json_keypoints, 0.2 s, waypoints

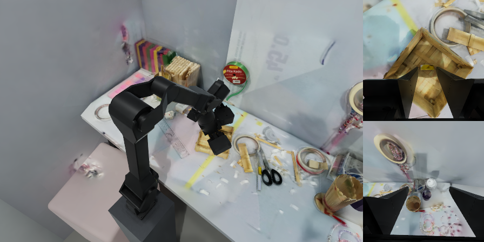R 359 -250 286, 77 -1 -64, 0 -100 2, 86. L 332 207 23, 30 -19 -93, -53 -85 1, 38. Camera -124 3 699, 50 39 -77, 62 -79 0
{"right": {"points": [266.4, -248.2, 362.4, 358.8, -196.8, 284.8, 358.3, -302.8, 286.4]}, "left": {"points": [296.0, 230.0, 135.3, 316.7, 182.5, 23.3, 347.1, 231.7, 23.0]}}

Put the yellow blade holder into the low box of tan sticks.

{"right": {"points": [266.4, -248.2, 362.6, 358.8, -196.9, 285.0, 358.3, -302.8, 286.6]}, "left": {"points": [294.3, 231.0, 158.4, 314.7, 182.2, 46.5, 346.5, 233.5, 46.2]}}
